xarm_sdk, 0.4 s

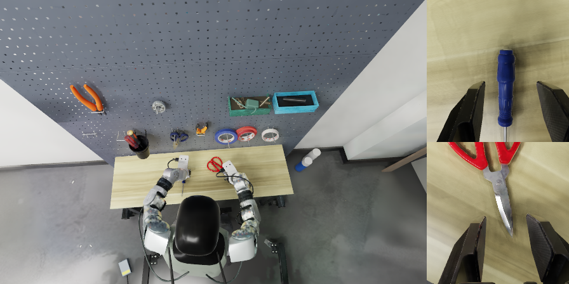R 323 -103 44, 35 25 -90, 63 -78 2, 33. L 323 130 47, 32 2 -95, 2 -100 -1, 43. Camera 21 -31 1183, 39 2 -92, 10 -100 2
right.set_servo_cartesian([322.8, -102.9, 43.8, 178.5, -25.3, 39.7])
right.set_gripper_position(342)
left.set_servo_cartesian([322.5, 130.1, 47.0, -179.2, -18.8, 0.8])
left.set_gripper_position(447)

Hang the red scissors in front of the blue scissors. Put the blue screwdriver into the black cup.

right.set_servo_cartesian([331.2, -94.8, 15.3, 178.4, -25.3, 38.7])
right.set_gripper_position(356)
left.set_servo_cartesian([336.2, 132.5, 18.3, -179.3, -19.2, 0.8])
left.set_gripper_position(439)
